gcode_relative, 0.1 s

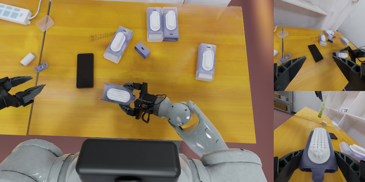R 243 49 61, 31 86 -41, 93 -17 33, 75. L 247 343 210, 62 -54 -57, -42 -84 34, 79. Camera 96 -10 765, 23 1 -97, 3 -100 0

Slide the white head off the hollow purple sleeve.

T1 G91 G1 X3.4 Y-0.4 Z7.3 A-0.3 B-5.5 C1.5 S34.6
T2 G91 G1 X-3.1 Y-16.0 Z-8.6 A-4.8 B2.9 C-1.0 S78.8
